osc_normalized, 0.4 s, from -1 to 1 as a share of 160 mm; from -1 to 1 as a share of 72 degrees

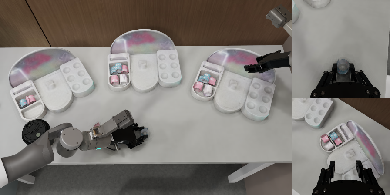R 547 -348 229, 47 33 -82, 57 -82 -1, 45. L 406 -7 24, 28 -80 -53, -94 -34 0, 26. Camera 122 -23 833, 46 0 -89, -1 -100 -1

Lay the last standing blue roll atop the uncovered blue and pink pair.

[0.000, 0.000, 0.000, 0.000, 0.000, 0.000, -0.26, 0.008, 0.005, 0.132, -0.001, -0.003, -0.003, 0.57]
